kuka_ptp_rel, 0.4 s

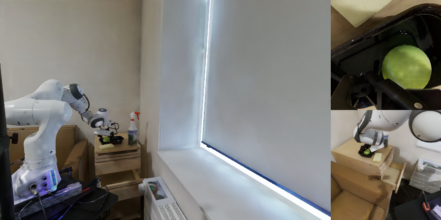R joints 47 66 -24 -76 58 157 -39, 720 376 30, 34 26 -90, -47 88 7, 84. Camera -369 -813 534, 88 46 -13, 46 -88 3

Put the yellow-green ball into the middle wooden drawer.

PTP_REL {A1 -0.10, A2 0.76, A3 0.04, A4 0.77, A5 0.09, A6 0.07, A7 0.40}
GRIP(44.3)
